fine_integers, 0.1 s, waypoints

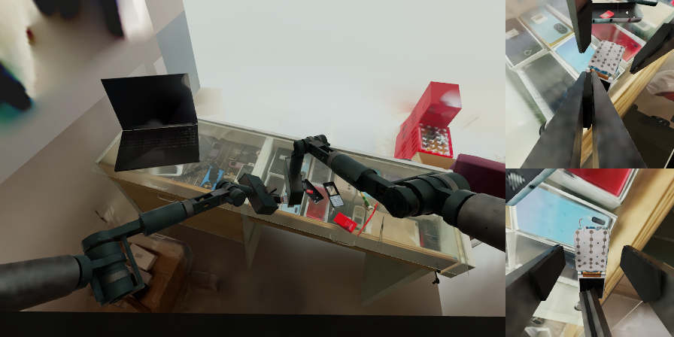R 613 -125 20, 1 -1 -100, -100 -5 -1, 60. L 612 -71 22, 33 -62 -71, -89 -46 0, 0. Base. Camera 108 2 828, 63 2 -78, 1 -100 -1
61283,-12540,2046,-22704,21704,-159,6011,61236,-7067,2249,22119,-13478,9132,0,0,0,0

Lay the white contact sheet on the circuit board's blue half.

61329,-12371,2710,-22702,21735,-271,6486,61158,-6972,2067,22313,-13497,8820,0,0,0,0
